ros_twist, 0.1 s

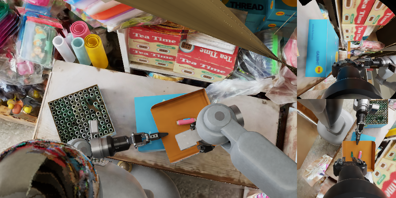R 242 -237 189, -1 3 -100, 86 50 1, 34. L 253 -140 131, 38 -93 -1, 0 -1 100, 2. Camera 80 -115 1334, 23 4 -97, 18 -98 0

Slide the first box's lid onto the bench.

right_twist: {linear: {x: -0.046, y: -0.017, z: -0.082}, angular: {x: -0.07, y: -0.04, z: -0.03}}
right_gripper: {position: 0.034}
left_twist: {linear: {x: 0.000, y: 0.000, z: 0.000}, angular: {x: 0.00, y: 0.00, z: 0.00}}
left_gripper: {position: 0.000}
